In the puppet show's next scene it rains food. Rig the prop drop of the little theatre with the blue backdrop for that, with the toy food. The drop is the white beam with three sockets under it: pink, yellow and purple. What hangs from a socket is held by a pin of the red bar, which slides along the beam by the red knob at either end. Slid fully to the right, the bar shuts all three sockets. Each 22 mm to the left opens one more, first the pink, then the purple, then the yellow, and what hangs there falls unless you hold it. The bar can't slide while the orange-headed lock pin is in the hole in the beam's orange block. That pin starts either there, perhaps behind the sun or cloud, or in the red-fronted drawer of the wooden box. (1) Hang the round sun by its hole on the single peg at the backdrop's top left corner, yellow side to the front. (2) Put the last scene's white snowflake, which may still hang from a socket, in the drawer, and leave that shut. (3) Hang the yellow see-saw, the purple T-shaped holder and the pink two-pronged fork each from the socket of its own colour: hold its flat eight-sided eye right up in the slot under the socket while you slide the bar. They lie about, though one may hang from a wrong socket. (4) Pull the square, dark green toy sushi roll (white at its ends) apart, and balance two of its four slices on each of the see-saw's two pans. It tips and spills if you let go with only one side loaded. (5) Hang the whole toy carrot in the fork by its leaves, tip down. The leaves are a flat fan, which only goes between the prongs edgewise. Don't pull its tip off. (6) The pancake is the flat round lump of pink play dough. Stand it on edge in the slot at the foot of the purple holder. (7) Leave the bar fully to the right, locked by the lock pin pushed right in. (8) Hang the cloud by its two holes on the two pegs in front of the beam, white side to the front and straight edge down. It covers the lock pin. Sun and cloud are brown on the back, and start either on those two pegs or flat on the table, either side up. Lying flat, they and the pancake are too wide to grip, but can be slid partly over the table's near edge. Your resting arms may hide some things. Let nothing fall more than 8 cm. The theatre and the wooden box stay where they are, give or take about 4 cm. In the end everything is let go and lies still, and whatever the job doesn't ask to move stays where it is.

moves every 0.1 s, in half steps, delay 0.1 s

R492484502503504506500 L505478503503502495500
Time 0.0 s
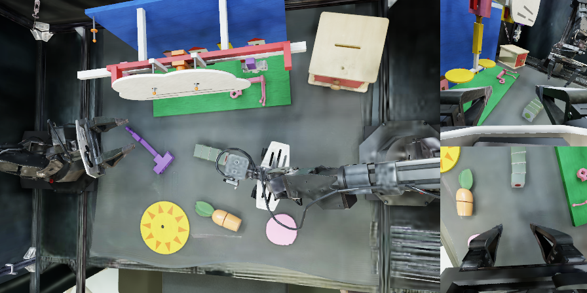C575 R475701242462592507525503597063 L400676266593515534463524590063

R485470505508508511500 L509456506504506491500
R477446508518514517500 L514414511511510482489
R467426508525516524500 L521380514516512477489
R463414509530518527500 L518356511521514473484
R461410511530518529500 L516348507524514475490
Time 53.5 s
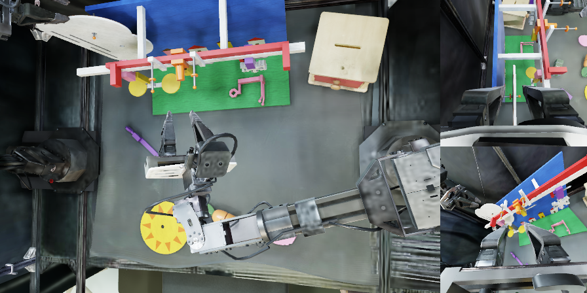C575 R447633272474526593579561505035 L395621317557582497500503600024

R505520524497502505500 L493486505
R502518520 L497490505
R499516516 L499496504
R497516515498500498500
R497516517 L500502502
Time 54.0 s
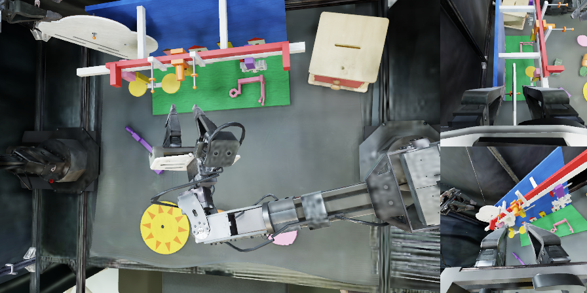C575 R448634275473527592576565503035 L394620317557582497500504600024

R497514517 L500502502498496502500
R498510511
R499506506500502498500
R498506502
R498508500
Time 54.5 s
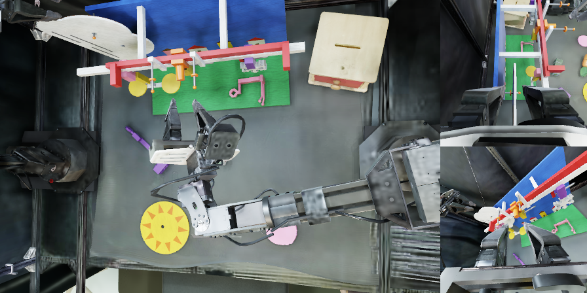C575 R448634277473528592576565503035 L394620317556583498498504600024

R498508500
R498508500
R498508500
R498508500
R498508500
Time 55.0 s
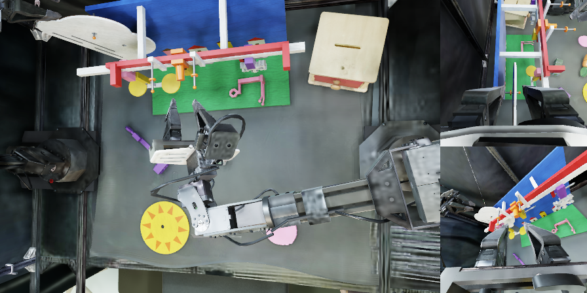C575 R448634277473528592576565503035 L394620317556583498498504600024

R498508500
R498506500
R498506500
R498504500
R498504500
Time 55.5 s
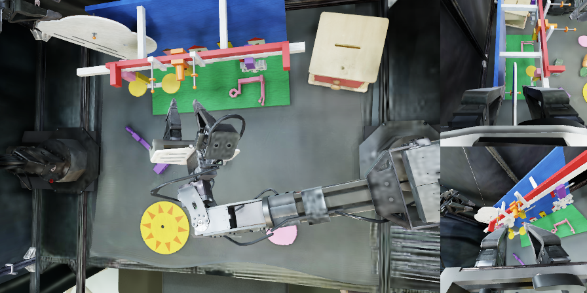C575 R448635277473528592576565502035 L394620317556583498498504600024

R498504500
R498504500
R498504500
hold
hold
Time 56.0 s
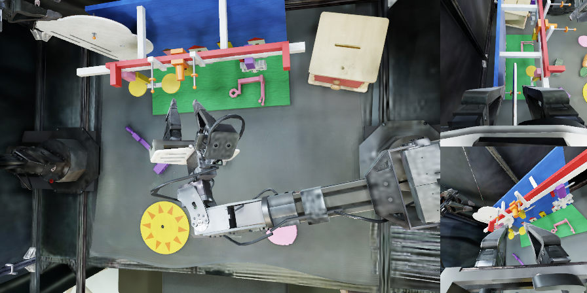C575 R448635277474528592576565502035 L394620317556583498498504600024

hold
hold
hold
hold
hold
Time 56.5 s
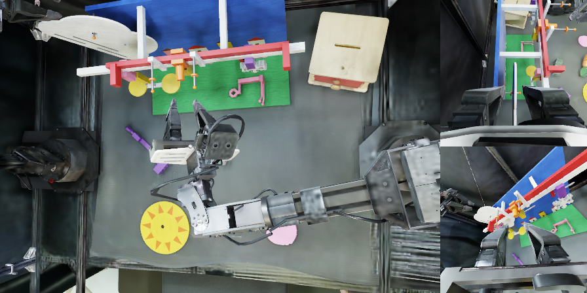C575 R448635277474528592576565502035 L394620317556583498498504600024

hold
hold
hold
hold
hold
